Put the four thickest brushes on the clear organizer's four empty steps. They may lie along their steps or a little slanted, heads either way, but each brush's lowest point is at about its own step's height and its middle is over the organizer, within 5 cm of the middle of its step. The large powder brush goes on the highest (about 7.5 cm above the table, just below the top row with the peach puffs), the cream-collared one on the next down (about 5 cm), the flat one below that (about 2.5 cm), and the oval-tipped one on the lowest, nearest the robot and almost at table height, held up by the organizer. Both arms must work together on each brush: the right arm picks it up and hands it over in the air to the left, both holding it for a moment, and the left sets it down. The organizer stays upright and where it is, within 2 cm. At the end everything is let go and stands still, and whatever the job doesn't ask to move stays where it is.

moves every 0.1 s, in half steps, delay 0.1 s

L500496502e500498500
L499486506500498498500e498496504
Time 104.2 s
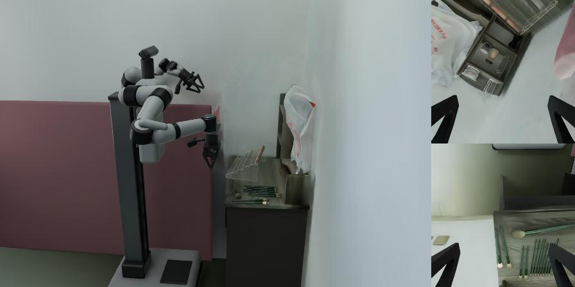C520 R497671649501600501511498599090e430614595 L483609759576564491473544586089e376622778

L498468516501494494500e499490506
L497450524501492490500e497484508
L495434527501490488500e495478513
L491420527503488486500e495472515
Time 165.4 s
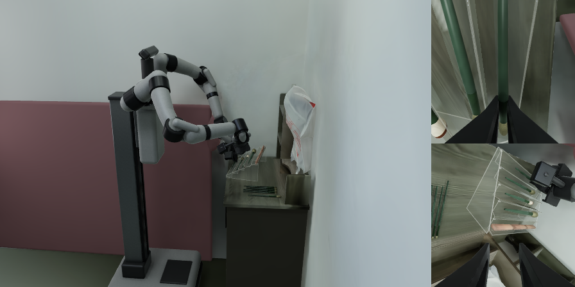C520 R531668682510573568467438571029e460618611 L530712750527595514406523526008e482592771

L498520498
L500512498
L500508500
L502504500500502500514
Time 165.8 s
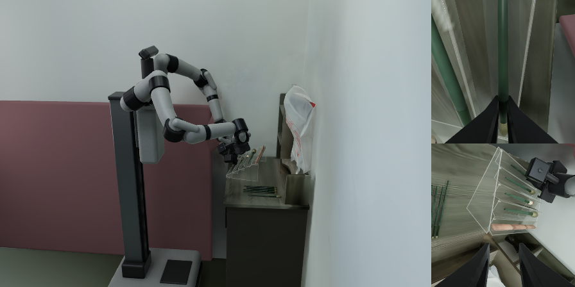C520 R531668682510573568467438571029e460618611 L530715750527595514406522526008e483595771

L502502500500502500506
hold
hold
hold
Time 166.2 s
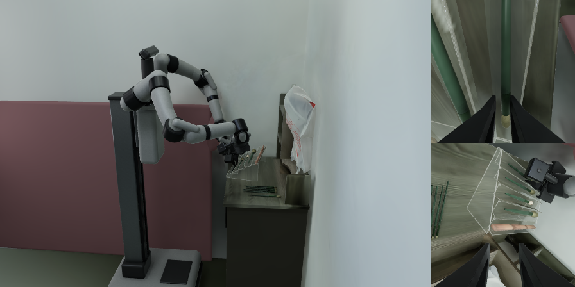C520 R531668682510573568467438571029e460618611 L530716749527595514406523527014e483595771

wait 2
L496480502
L494460503
L493430491
L495412490
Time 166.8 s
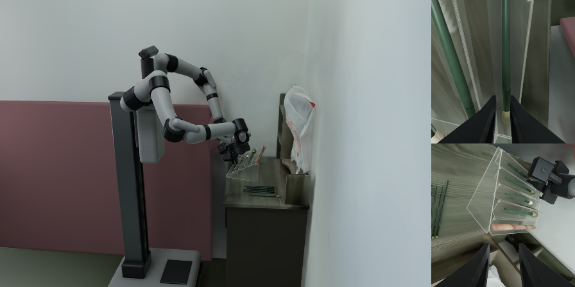C520 R531668682510573568467438571029e460618611 L529710747527596512407523528014e482590771

L490406477505498510518
L487406467508498519518
L494440477507498511512
L501474490
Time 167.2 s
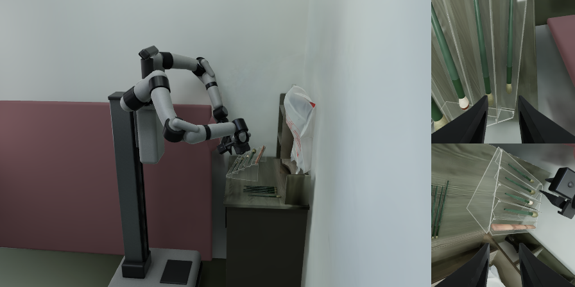C520 R531668682510573568467438571029e460618611 L529693742520597515405515528031e480579771

L494500503
L490502505
L490502505
L490502505
